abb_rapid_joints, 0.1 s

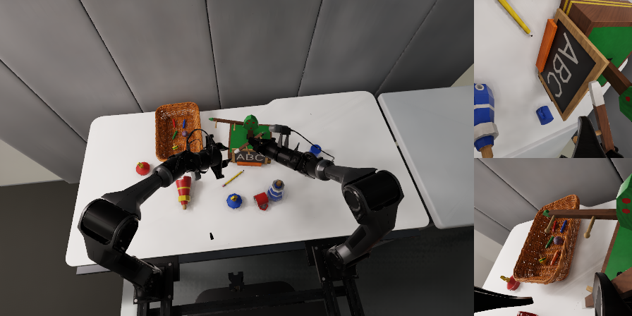R joints 18 100 -42 -42 -37 71, 395 -66 199, 68 65 -33, 31 -67 -67, 9. L joints -31 93 -58 -39 18 -89, 354 31 188, 45 -54 -71, 89 18 43, 32. Camera -80 21 982, 47 -3 -88, -9 -100 -1
T_ROB_R: MoveAbsJ [18.0,100.3,-42.5,-42.1,-37.4,70.5], vmax, fine, tool0;
T_ROB_R: g_MoveTo 9.4;
T_ROB_L: MoveAbsJ [-30.7,93.3,-58.4,-39.2,18.0,-88.6], vmax, fine, tool0;
T_ROB_L: g_MoveTo 31.6;

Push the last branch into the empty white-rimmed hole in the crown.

T_ROB_R: MoveAbsJ [6.6,101.4,-41.1,-44.8,-45.2,80.7], vmax, fine, tool0;
T_ROB_R: g_MoveTo 0.0;
T_ROB_L: MoveAbsJ [-34.6,91.0,-51.9,-25.2,4.1,-78.9], vmax, fine, tool0;
T_ROB_L: g_MoveTo 31.3;
